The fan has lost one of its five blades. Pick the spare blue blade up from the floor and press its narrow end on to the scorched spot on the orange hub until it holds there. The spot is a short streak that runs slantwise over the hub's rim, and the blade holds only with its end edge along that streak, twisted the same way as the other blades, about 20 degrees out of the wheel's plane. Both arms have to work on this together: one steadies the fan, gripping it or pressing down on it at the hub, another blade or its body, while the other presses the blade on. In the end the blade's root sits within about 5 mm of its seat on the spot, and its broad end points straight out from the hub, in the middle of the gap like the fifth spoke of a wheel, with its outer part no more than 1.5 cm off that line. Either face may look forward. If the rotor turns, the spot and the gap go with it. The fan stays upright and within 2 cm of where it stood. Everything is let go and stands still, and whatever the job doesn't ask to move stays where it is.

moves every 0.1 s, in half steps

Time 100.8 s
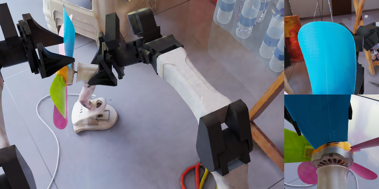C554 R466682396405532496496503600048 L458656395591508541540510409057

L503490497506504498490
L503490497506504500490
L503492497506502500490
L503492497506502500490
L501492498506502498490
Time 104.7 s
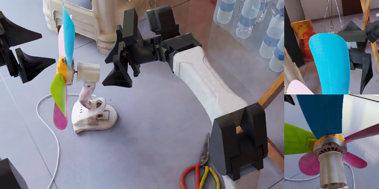C554 R476679397405532502503504600074 L447649390586506551550517415074

R526472503507506502500 L486512494497496497500
R523470501507504502500 L488510493497496497500
R516472499507504502500 L492512494
R510476499507502502500 L498512499
R508480498506502500500 L498518501495500497500
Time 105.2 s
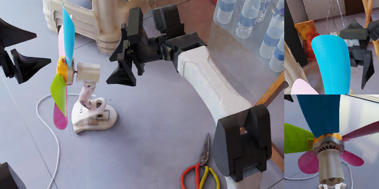C554 R479678397405532504505503600074 L445647389584506554552519417074

R506480498506502500500 L501522502493502496500
R506480498506502500500 L501524502493502496500
R506482498 L501522502493502496500
R506488500 L499520502493500496500
R504498501 L499518504493500496500
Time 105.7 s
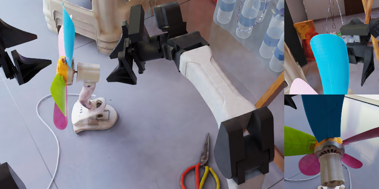C554 R479675397405531505506501600074 L445648389584506553552518416074

R503506503 L497518505495500497500
R501508502 L499518504495500497500
R499506502 L497516505495500497500
R499504502 L499512504
R498504501 L499504502
